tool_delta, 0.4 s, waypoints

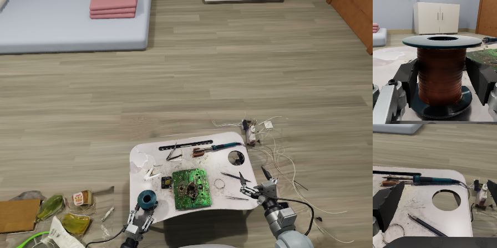R 261 801 300, -21 26 94, 97 -2 23, 92. L -165 918 205, 31 -6 95, 95 0 -31, 51. Camera 1219, 0 84 55, 100 0 0

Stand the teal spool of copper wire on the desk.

L491495499501501499458
